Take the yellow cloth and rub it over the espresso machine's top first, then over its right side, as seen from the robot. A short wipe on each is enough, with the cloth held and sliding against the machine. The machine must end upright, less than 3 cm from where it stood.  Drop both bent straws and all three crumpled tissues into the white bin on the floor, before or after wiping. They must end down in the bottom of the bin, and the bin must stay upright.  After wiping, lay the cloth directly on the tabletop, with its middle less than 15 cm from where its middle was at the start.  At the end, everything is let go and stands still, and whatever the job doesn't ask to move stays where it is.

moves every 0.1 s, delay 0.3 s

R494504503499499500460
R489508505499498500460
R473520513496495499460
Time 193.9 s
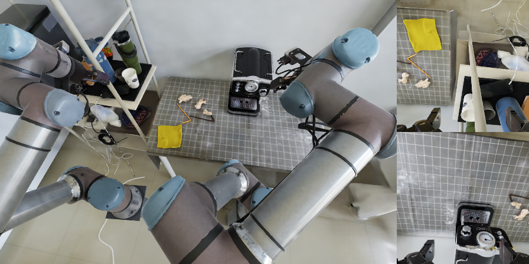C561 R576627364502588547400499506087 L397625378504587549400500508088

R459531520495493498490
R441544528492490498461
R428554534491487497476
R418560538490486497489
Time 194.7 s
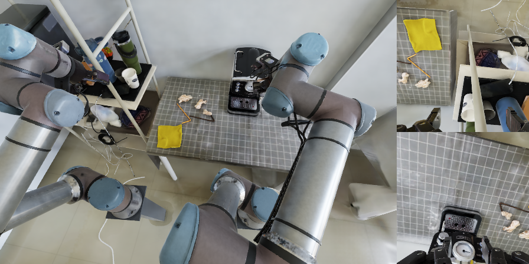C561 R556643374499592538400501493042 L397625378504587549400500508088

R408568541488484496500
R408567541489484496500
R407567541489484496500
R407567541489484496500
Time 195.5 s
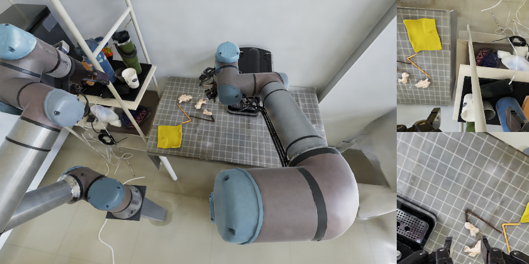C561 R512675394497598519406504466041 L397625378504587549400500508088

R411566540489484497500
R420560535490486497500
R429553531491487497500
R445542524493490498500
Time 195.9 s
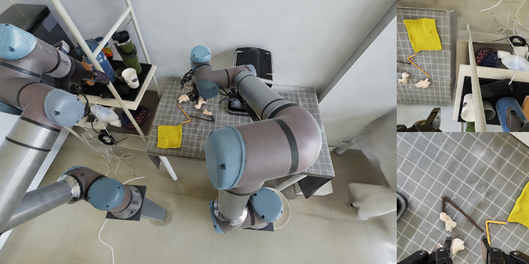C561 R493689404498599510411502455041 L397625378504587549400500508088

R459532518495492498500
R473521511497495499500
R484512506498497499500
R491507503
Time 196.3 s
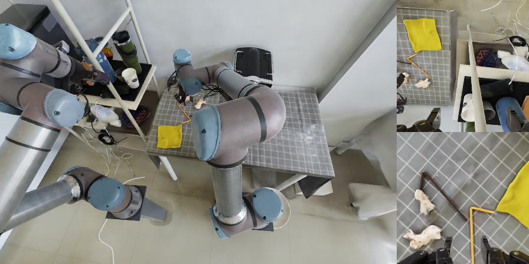C561 R476701411499600502416501446041 L397625378504587549400500508088

R496503502
R498502501
hold
hold
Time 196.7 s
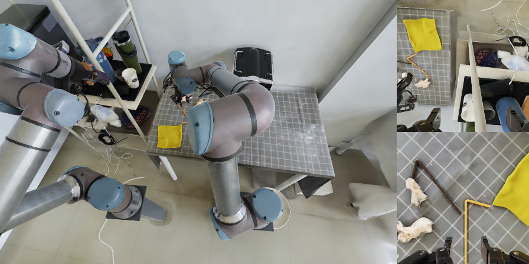C561 R471705413500600500418500443041 L397625378504587549400500508088

hold
hold
hold
hold
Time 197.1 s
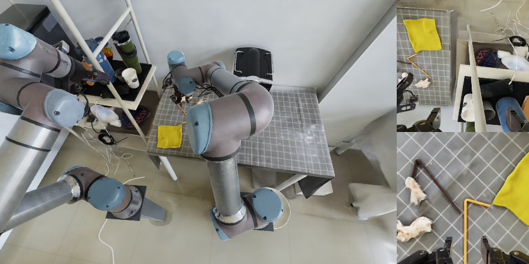C561 R470706414500600500418500443041 L397625378504587549400500508088

R500507500
R500514500
R499533500
R499551500
R498560500
R498563500
R499553500
R499543500
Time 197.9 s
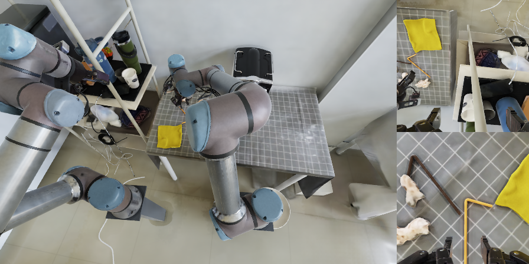C561 R470714414500600500418500443041 L397625378504587549400500508088

R500532500
R500525500
R500516499
R500510499
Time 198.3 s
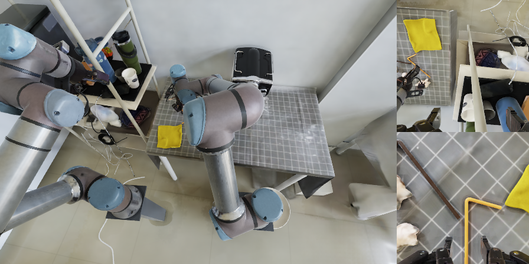C561 R470726414500600500418500443041 L397625378504587549400500508088

R500506499
R500503500
R500502500500500500460
R500501500500500500460
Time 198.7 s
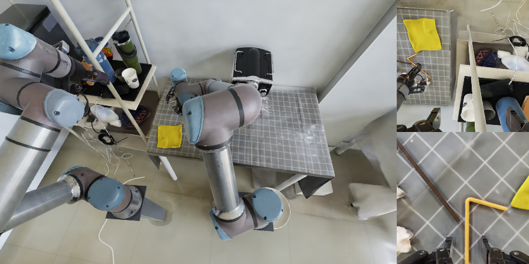C561 R470730414500600500418500443041 L397625378504587549400500508088

R500501500500500500460
hold
R501500499500500500465
R500500500500500500479
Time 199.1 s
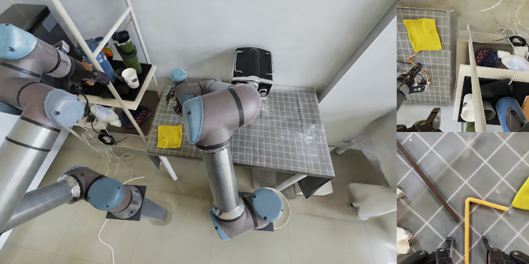C561 R469730414500600500418500443035 L397625378504587549400500508088

R500500500500500500493
hold
hold
hold
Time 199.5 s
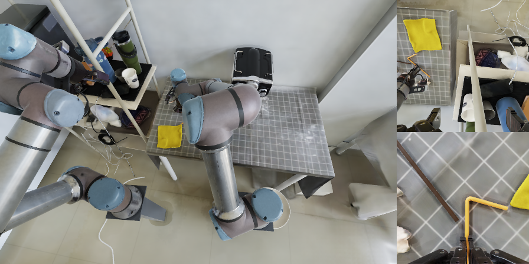C561 R469730414500600500418500443004 L397625378504587549400500508088

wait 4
R500491500
R501482500
R501464500
R502446501
R502445501
R502450501
R502464501
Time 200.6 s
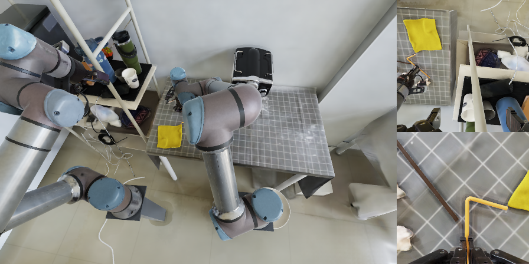C561 R469725414500600500418500443004 L397625378504587549400500508088

R501476501
R501486501
R500491501
R500494501
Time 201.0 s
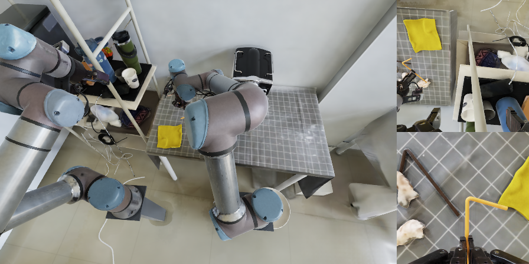C561 R470715414500600500418500442004 L397625378504587549400500508088

R500496501
R500497501
R500498501
hold
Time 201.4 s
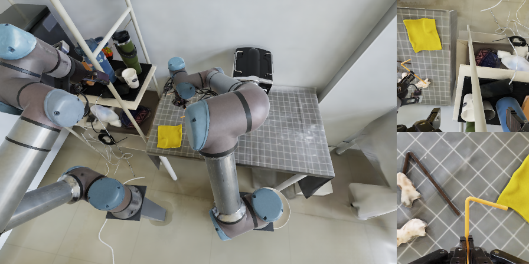C561 R470713414500600500418500442004 L397625378504587549400500508088

hold
hold
hold
hold
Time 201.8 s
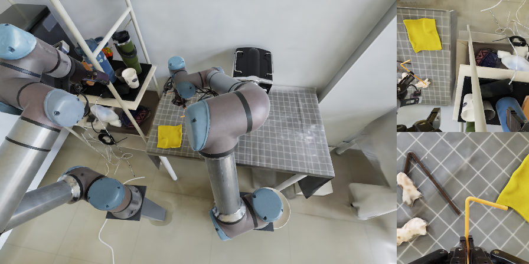C561 R470713414500600500418500443004 L397625378504587549400500508088

R499499492
R498498485500501500496
R499493464500503500496
R500490445500505500496
R515486430500507500496
R529485421500509500496
R553485423500510500496
R572486427500511500496
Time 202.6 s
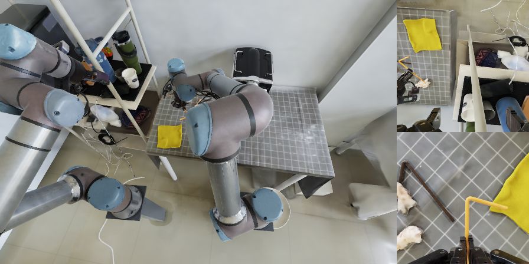C561 R470711405500600500417500445004 L397625378504587549400500508088

R590488437500511500496
R601490446500511500496
R608492453500511500496
R612493457500511500496
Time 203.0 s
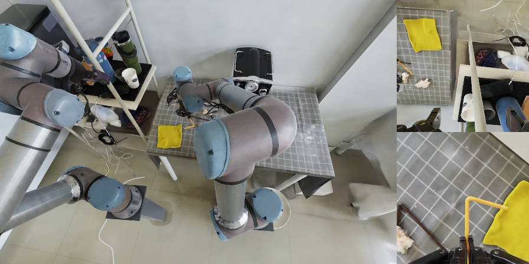C561 R483707387500600500412500452004 L397625378504587549400500508088

R614494459500510500496
R614494460500510500496
R615494460499510500496
R615494460499510500496
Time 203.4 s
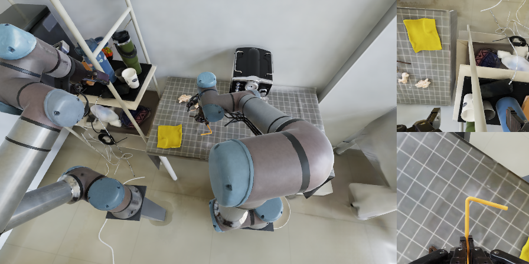C561 R510704376500600501408500460004 L397625378504587549400500508088

R615494461499510500496
R615494461500510500496
R614494459500510500496
R614494458500510500496
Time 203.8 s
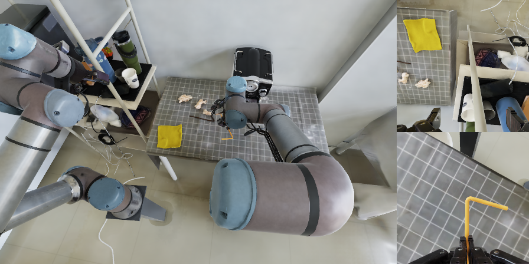C561 R538702367500600500405500468004 L397625378504587549400500508088

R612494453500511500496
R610494450499511500496
R606494443499512500496
R603495437499512500496
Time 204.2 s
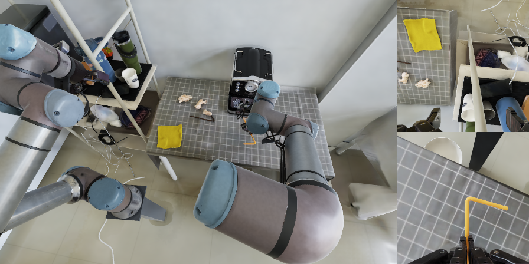C561 R563701360500600500403500475004 L397625378504587549400500508088

R597495428501515505496
R591496421503517511496
R581497413505520516496
R573497406507522520496
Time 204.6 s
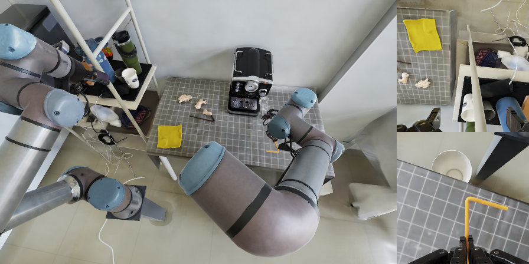C561 R592699345500600500401500486004 L397625378504587549400500508088

R563497400508523521496
R554497394509524522496
R545503391509525524496
R539507389510526525496
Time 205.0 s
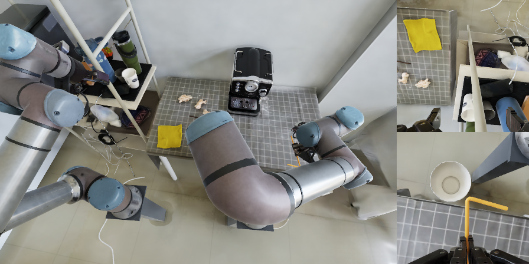C561 R610698327489599504401489501004 L397625378504587549400500508088

R531521397510526525496
R525533405510526525496
R515553423507519518496
R508570438505513512496
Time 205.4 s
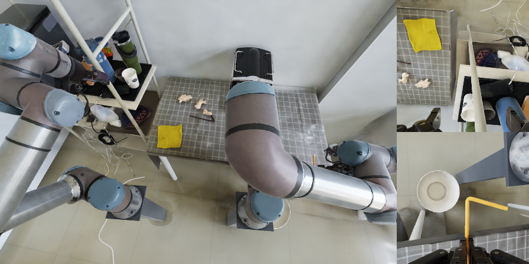C561 R622699301472595514407469519004 L397625378504587549400500508088

R499589460503507507496
R492603477502503504496
R486612492
R481616502
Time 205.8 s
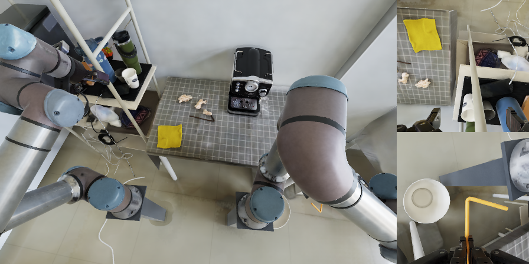C561 R628712280460588527418452533004 L397625378504587549400500508088

R479618509
R477619512
R476619514
R476619515
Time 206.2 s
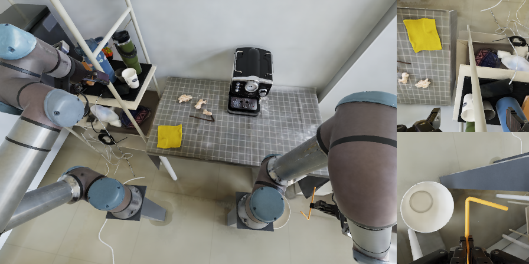C561 R625739278459587528419451533004 L397625378504587549400500508088

R476619516
R476619516
R476618516
R477616516
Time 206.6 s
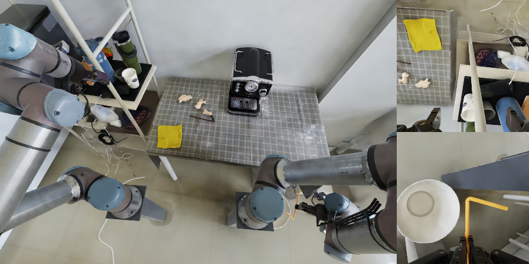C561 R621768280458587528419451533004 L397625378504587549400500508088

R479605515
R480594513
R484573511500500500536
R487555508500500500536
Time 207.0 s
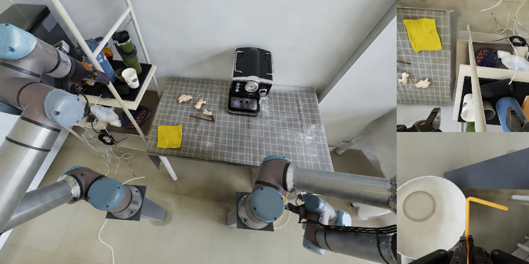C561 R616796283458587528420451533004 L397625378504587549400500508088

R491535506500500500536
R494521504500500500536
R497511503500500500531
R498505502500500500516
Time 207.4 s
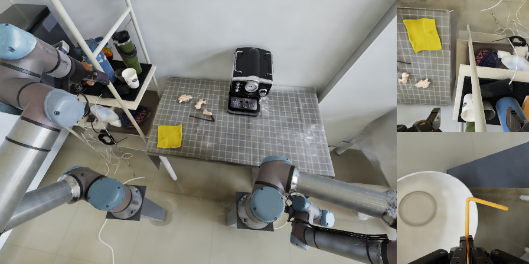C561 R612813286459587528419451533009 L397625378504587549400500508088

R499503502
R499501501
hold
hold
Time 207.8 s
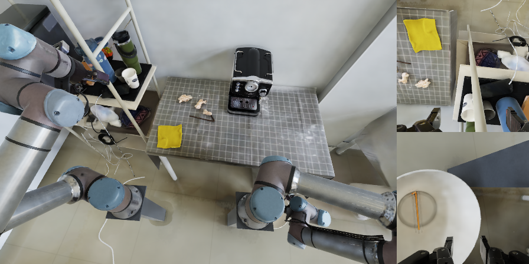C561 R612816286459587528419451533040 L397625378504587549400500508088

hold
hold
R501492499500500500527
R502485498500499499527
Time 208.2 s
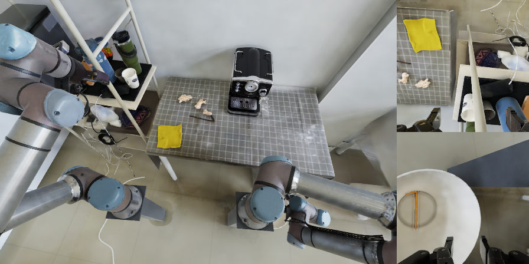C561 R612816286459587528419451533040 L397625378504587549400500508088

R507463496499497497527
R511444493498495495527
R515421490498492494520
R518404488497491492506
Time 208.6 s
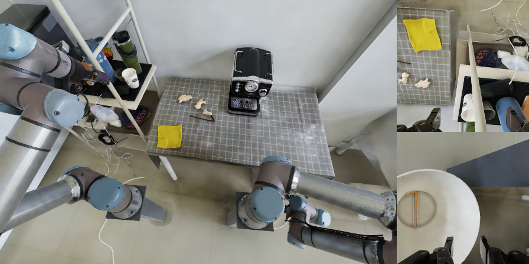C561 R612814286459587528419451533046 L397625378504587549400500508088

R520392487497489492500
R520386486497489491500
R520383486497489491500
R520382486497489491500
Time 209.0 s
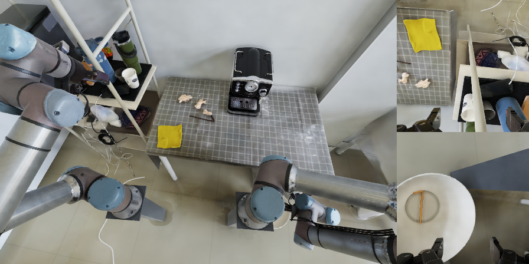C561 R616794284462589524415456528066 L397625378504587549400500508088

R520381488497488490500
R519380489497488490500
R518380497497487489500
R518379503497487489500
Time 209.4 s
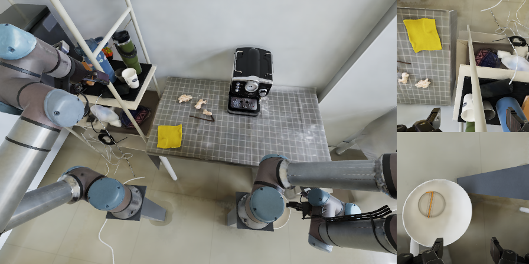C561 R622766280467593518409464521066 L397625378504587549400500508088

R516382518496486488500
R514384530496485488500
R510395551496485487500
R506405567496485487500
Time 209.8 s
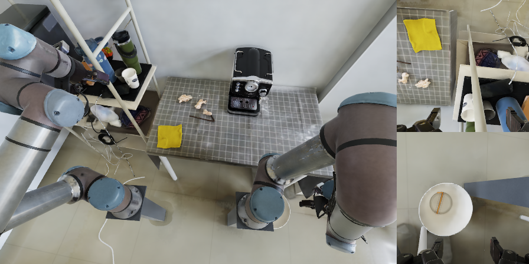C561 R627738280474596513405472512066 L397625378504587549400500508088

R501423586497486488500
R496439599497486489500
R489456608497487489500
R483468613497487489500
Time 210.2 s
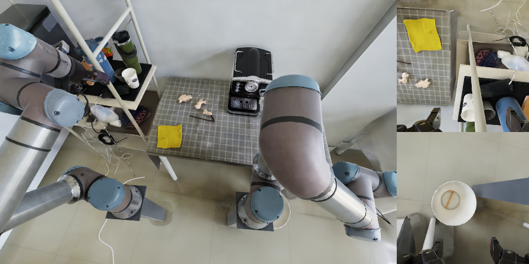C561 R630716290482598507402481502066 L397625378504587549400500508088

R470476613497488489500
R460482612498488489500
R444486605499487491500
R431489598500486493500
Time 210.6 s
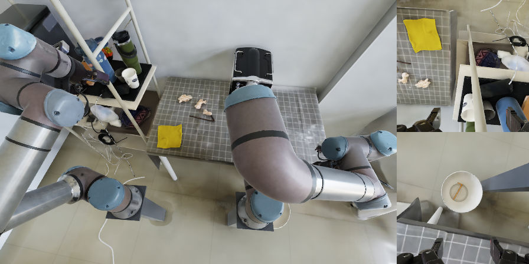C561 R627703318491600503401491490066 L397625378504587549400500508088

R418491587502485496500
R408493578503484499500
R399495567504484500500
R393497558504484502500
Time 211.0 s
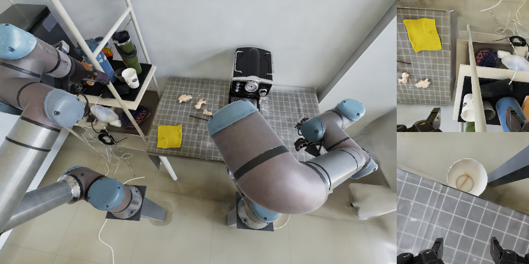C561 R614700343498600501402498479066 L397625378504587549400500508088

R388498549505485502500
R385499542505485502500
R383500537505486502500
R382501534504486502500
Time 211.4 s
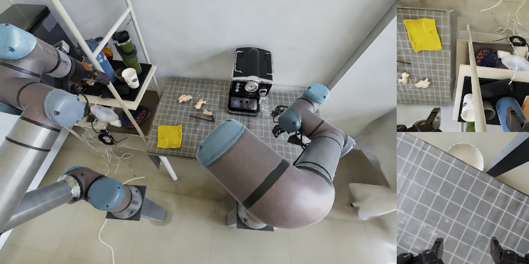C561 R590699360497600504406499466066 L397625378504587549400500508088

R381501532504486502500
R381502531504486503500
R381501533505486503500
R381502534505486503500
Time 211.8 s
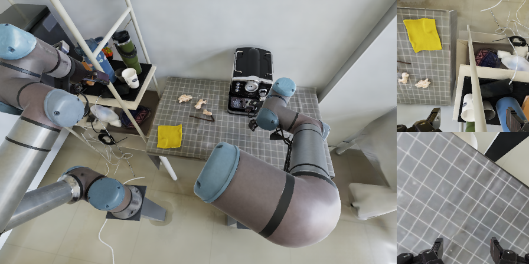C561 R562699369495600507411499455066 L397625378504587549400500508088

R386503542505485503500
R390505549505484503500
R408508561505484503500
R423511571505484503500
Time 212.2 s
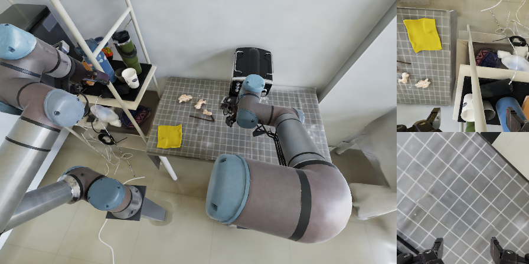C561 R537700376492599510416498446066 L397625378504587549400500508088

R448513575504486502500
R467514575504488502500
R483512563503491501500
R493510550502493501500
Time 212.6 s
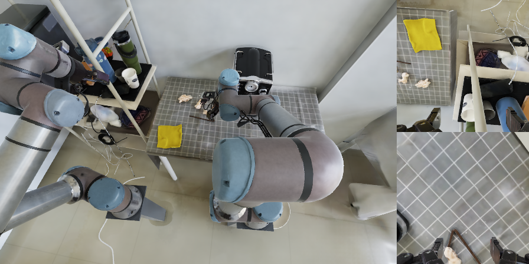C561 R512702392487598513425499434066 L397625378504587549400500508088

R498506533502496501500
R500504520
R501502511
R501500506
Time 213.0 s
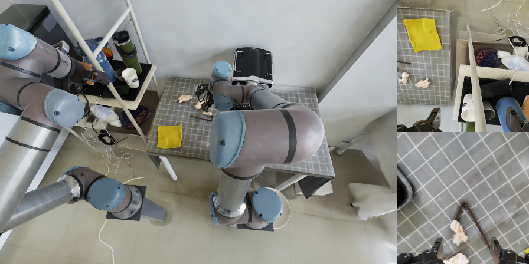C561 R508705407485598514430500429066 L397625378504587549400500508088

R501500503
R501499502
hold
hold
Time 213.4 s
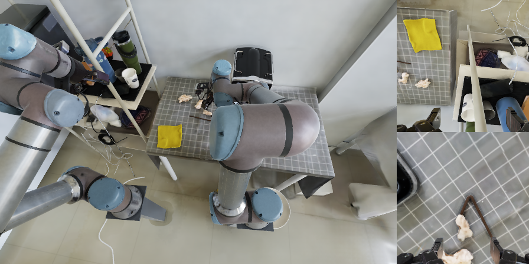C561 R508705409485598514430500428066 L397625378504587549400500508088

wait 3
R499507500
R497514502
R492533505
R488551508
R486559509
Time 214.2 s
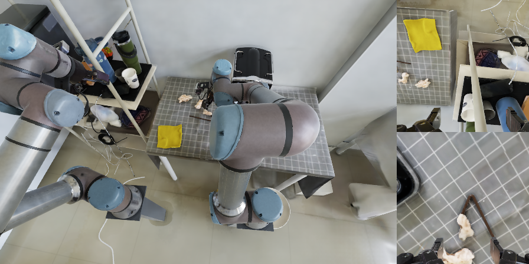C561 R508705410485598515430500428066 L397625378504587549400500508088

R485563509
R488553507
R490543505
R493532503
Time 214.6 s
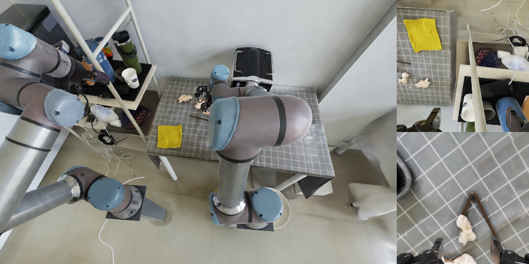C561 R506717412485598515430500428066 L397625378504587549400500508088

R495525502
R496517501
R498511500
R498507500499500499460
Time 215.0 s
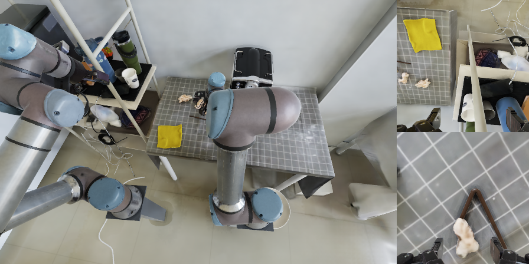C561 R504726413485598515430500428066 L397625378504587549400500508088

R499504499499500499460
R499502499499500499460
hold
R500501499500500500460
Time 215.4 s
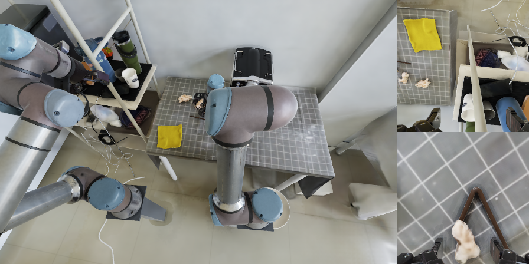C561 R503729414485598515430500428066 L397625378504587549400500508088

R500501500500500500460
R500500500500500500468
R500500500500500500473
R500500500500500500476
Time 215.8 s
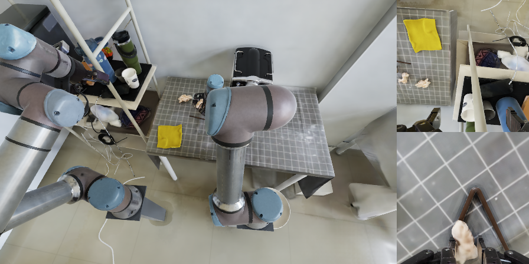C561 R503729414485598514430500428026 L397625378504587549400500508088

R500500500500500500476
R500500500500500500476
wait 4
R501491499
R501482499
R503463497
R504446497
R504446497
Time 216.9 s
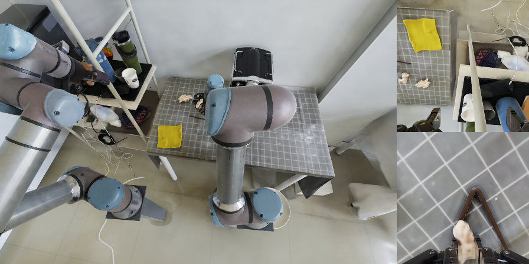C561 R503729413485598514430500428024 L397625378504587549400500508088

R504450497
R503465498
R502477499
R502487500
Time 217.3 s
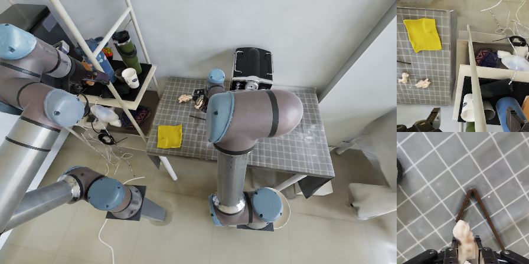C561 R504718413486598514430500428024 L397625378504587549400500508088

R501492501
R501495501
R500497501
R500498501
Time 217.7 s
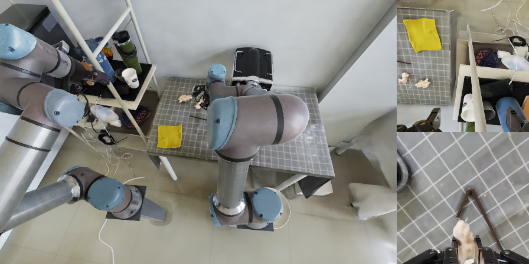C561 R504713412486598514430500428024 L397625378504587549400500508088

hold
hold
hold
hold
